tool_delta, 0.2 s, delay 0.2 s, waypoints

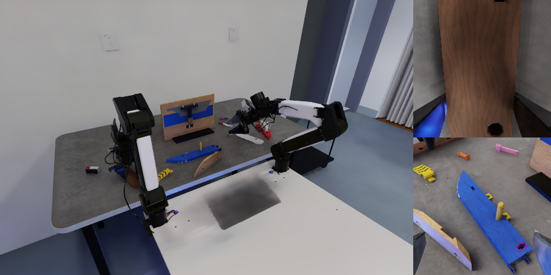R 109 496 968, -87 49 2, 2 0 100, 87. L -333 649 796, 1 100 0, 72 0 69, 54. Camera 666, 0 49 87, 100 0 0

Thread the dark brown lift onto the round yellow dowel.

R500501500500500500501 L510544460500500478459
